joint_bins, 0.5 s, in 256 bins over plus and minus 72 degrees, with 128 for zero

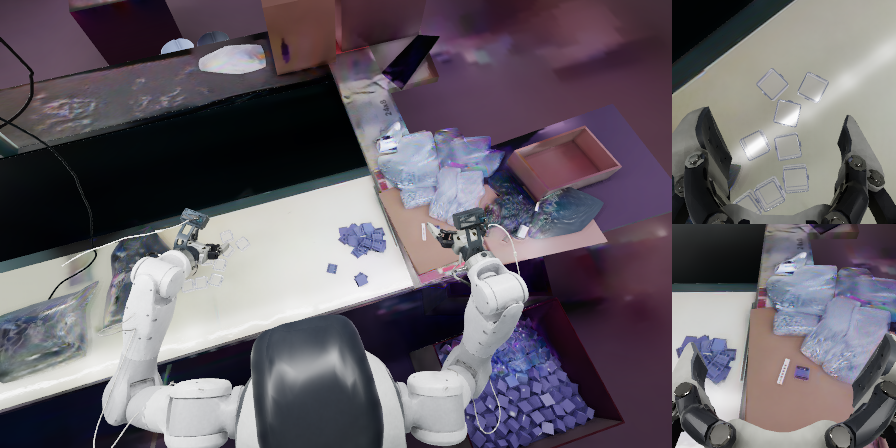R joints -79 -57 121 -131 -35 -7 80, 453 -348 249, 93 24 -27, 25 -97 0, 126. L joints 88 -41 -102 -122 29 -2 -76, 449 332 132, 66 -23 -72, -35 -94 -2, 95. Camera 59 -48 1128, 40 1 -92, -2 -100 -2

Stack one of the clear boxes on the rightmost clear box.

128 128 128 128 128 128 128 255 54 147 215 163 104 124 110 85
